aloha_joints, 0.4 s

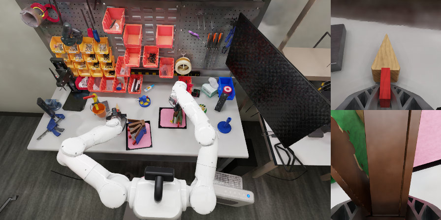R joints 23 -82 -28 -45 8 -39 73, 632 -98 129, 29 -8 -95, 29 96 0, 32. L joints 145 32 -116 -102 -127 -8 35, 594 388 22, 78 21 -59, 26 -97 -1, 10. Camera -113 -34 1198, 54 3 -84, 7 -100 1
[2.534, 0.561, -2.021, -1.774, -2.221, -0.136, 0.615, 0.12, 0.398, -1.436, -0.493, -0.793, 0.133, -0.681, 1.271, 0.41]

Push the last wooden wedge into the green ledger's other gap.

[2.315, 0.595, -2.092, -1.862, -2.429, 0.108, 0.791, 0.00, 0.398, -1.436, -0.493, -0.793, 0.133, -0.681, 1.271, 0.00]
